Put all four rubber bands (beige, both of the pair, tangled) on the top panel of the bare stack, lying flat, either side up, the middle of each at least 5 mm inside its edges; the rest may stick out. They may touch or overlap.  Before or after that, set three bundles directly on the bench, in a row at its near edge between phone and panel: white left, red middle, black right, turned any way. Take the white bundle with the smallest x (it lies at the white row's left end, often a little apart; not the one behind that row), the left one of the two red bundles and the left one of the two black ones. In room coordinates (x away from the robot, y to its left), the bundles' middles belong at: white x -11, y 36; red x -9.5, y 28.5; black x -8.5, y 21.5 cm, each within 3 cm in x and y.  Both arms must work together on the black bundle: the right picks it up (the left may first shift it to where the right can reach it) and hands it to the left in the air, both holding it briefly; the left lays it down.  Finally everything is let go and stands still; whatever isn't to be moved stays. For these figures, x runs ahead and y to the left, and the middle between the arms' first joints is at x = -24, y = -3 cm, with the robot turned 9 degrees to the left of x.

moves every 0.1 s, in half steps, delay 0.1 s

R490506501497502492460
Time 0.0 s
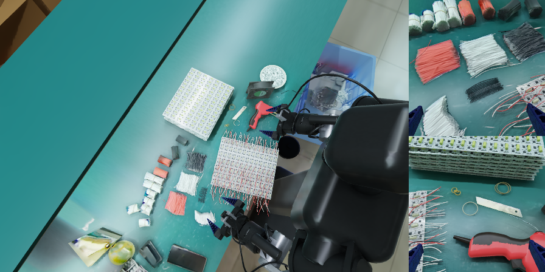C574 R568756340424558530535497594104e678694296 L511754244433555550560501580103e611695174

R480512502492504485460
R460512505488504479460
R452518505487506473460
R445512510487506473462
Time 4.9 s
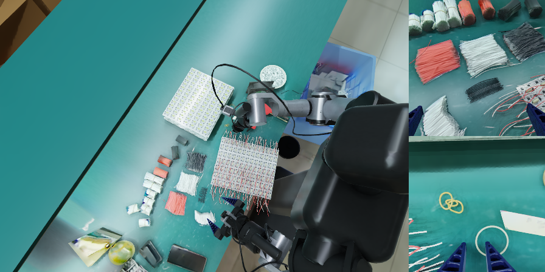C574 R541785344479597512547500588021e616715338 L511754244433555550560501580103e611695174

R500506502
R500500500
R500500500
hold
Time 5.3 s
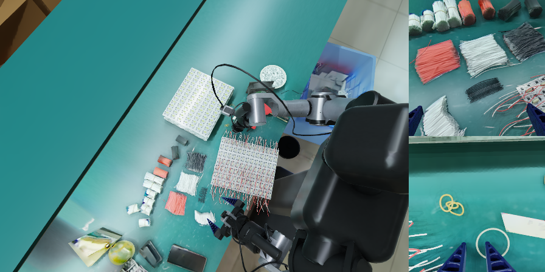C574 R540786344478597512547500588021e616715338 L511754244433555550560501580103e611695174

hold
hold
R502500502500500500480
R502500502500500500480
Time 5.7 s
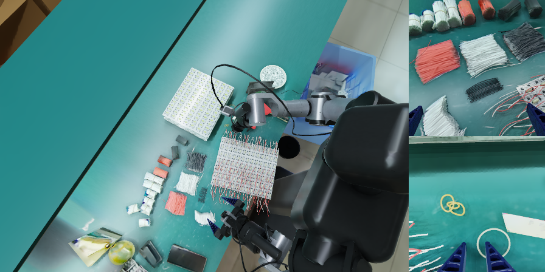C574 R540786343478597512547500588014e616715338 L511754244433555550560501580103e611695174

R500500502500500500493
hold
hold
hold
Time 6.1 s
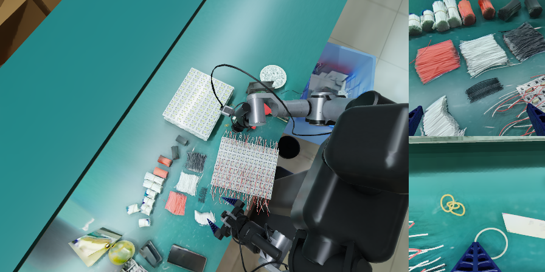C574 R540786343478597512547500588001e616715338 L511754244433555550560501580103e611695174

R498474502
R496450502
R470428516
R453420526
R442422535
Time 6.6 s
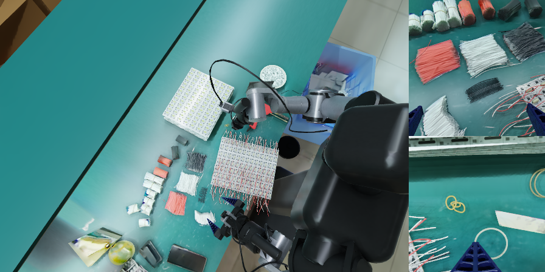C574 R538775345479597511547500588001e612713341 L511754244433555550560501580103e611695174

R444430535e442458539
R449450532e450458538
R453468532
R462486522
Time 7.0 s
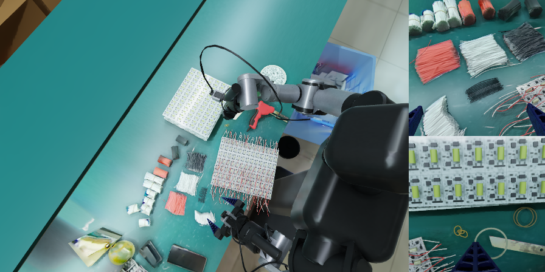C574 R527763352479597512547500588001e601705347 L511754244433555550560501580103e611695174

R464492520
R470496516e476474515
R471498513e480474516
R476500517
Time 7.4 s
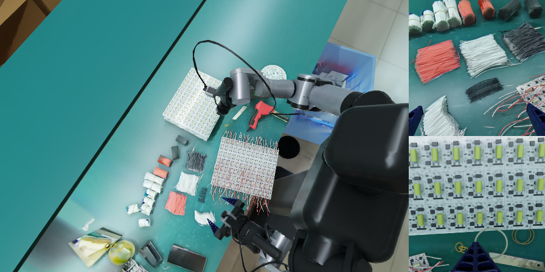C574 R520761356478597511547500588001e595701349 L511754244433555550560501580103e611695174

R476502515
R485502506
R488506503
R486510504
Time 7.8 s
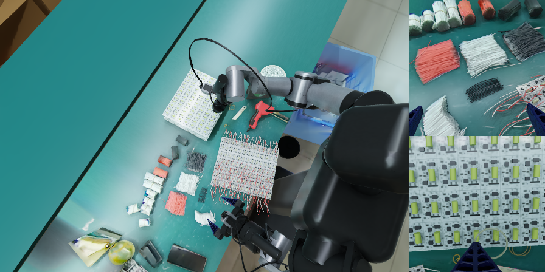C574 R517762359479597512547500588001e592698350 L511754244433555550560501580103e611695174

R487508506
R490504503e493488509
R492506501e497488508
R494508503
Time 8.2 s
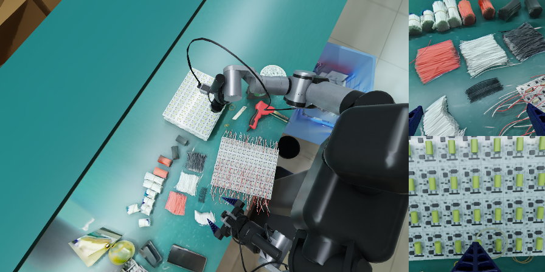C574 R515764360478597511547500588001e590697350 L511754244433555550560501580103e611695174

R494510501
R494510501
R494508501
R496504498
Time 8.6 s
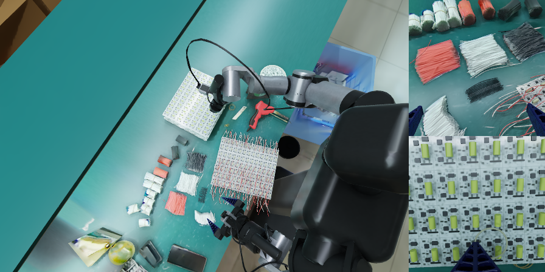C574 R514766361479597512547500588001e590696350 L511754244433555550560501580103e611695174

R496500498
hold
hold
hold
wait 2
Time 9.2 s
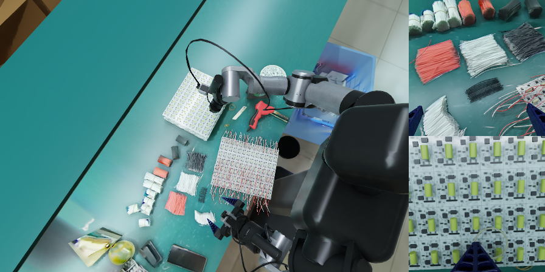C574 R514766361479597512547500588001e589696350 L511754244433555550560501580103e611695174

hold
hold
R500500500500500500514
R500500500500500500511
R500500500500500500507
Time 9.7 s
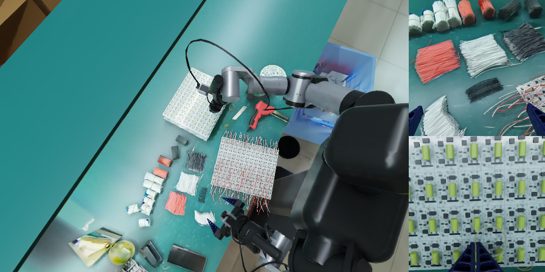C574 R514766361479597512547500588008e589696350 L511754244433555550560501580103e611695174

hold
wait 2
R508482499
R516464500500498500500
R531468507500494500509
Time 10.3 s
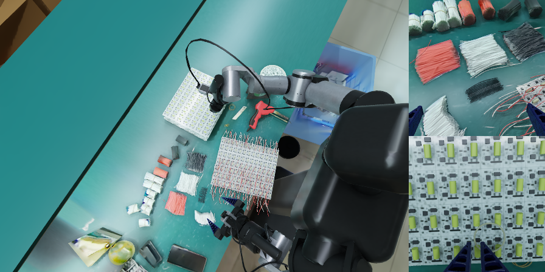C574 R515763361479597512547499589011e590696351 L511754244433555550560501580103e611695174

R544480511500490500509
R554494516498488500505
R556502518498488500500
R556516518500490500500e562498529
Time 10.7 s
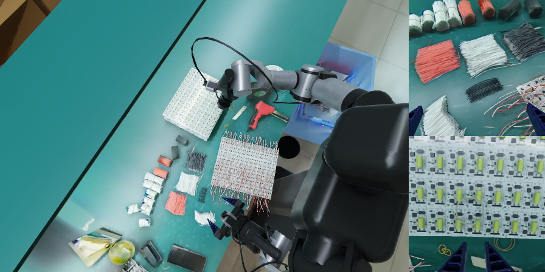C574 R524760363478597510539500592019e599696356 L511754244433555550560501580103e611695174

R554522514500488500500e561496525
R548532511500490498500
R535538506498494500500
R524534501
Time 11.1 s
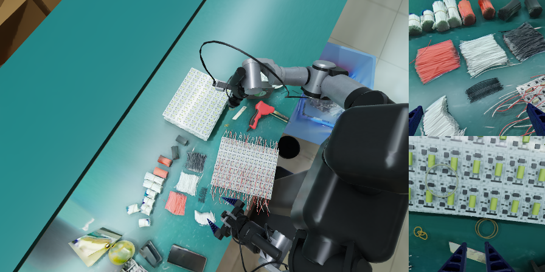C574 R533765366477597508532500595019e609697359 L511754244433555550560501580103e611695174

R518530500
R510530499
R510532499
R508520499
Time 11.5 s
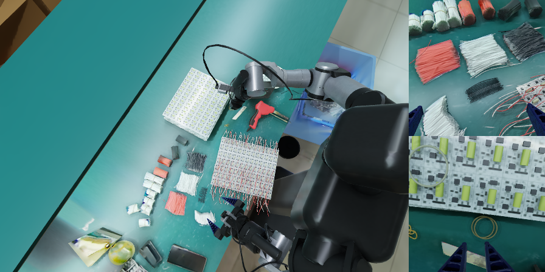C574 R535771366476597508531500595019e613699359 L511754244433555550560501580103e611695174

R506518499
R504520498
R508522497
R506514499
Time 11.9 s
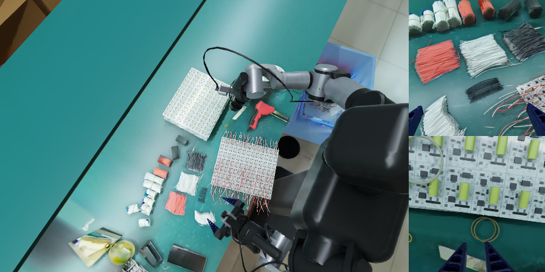C574 R536775366476597508532500595019e613700358 L511754244433555550560501580103e611695174

R506512499
R504512500
R506514497
R506514497
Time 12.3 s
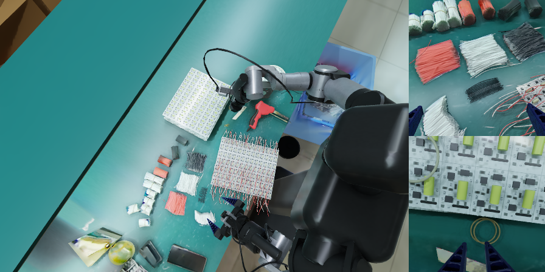C574 R536777366476597508532500595019e613700357 L511754244433555550560501580103e611695174

R506514499
R504510500
R504504500
R504502500
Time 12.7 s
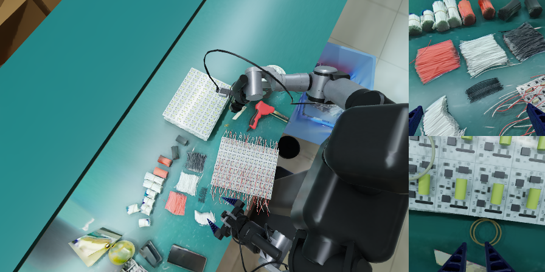C574 R536779366476597508532500595019e613701357 L511754244433555550560501580103e611695174

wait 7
R500510498
R500520496
R502516496
R502514498
